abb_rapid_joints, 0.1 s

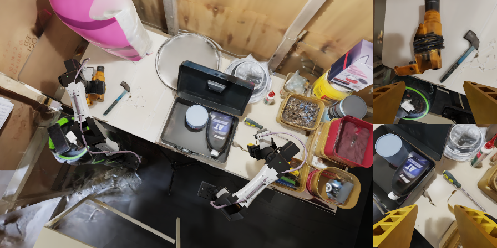R joints -28 84 82 -75 -33 -65, 298 -333 232, 43 39 -81, 67 -74 0, 57. L joints 44 100 91 -74 2 22, 257 519 166, 12 8 -99, 36 -93 -3, 93. Camera 57 -75 1419, 17 7 -98, 37 -93 0
T_ROB_R: MoveAbsJ [-27.5,83.5,82.3,-74.9,-32.7,-65.0], vmax, fine, tool0;
T_ROB_R: g_MoveTo 57.0;
T_ROB_L: MoveAbsJ [43.5,100.1,91.4,-73.5,1.7,22.4], vmax, fine, tool0;
T_ROB_L: g_MoveTo 93.5;

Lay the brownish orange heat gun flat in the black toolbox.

T_ROB_R: g_MoveTo 57.8;
T_ROB_L: MoveAbsJ [44.7,101.3,91.9,-74.0,3.6,24.1], vmax, fine, tool0;
T_ROB_L: g_MoveTo 94.0;
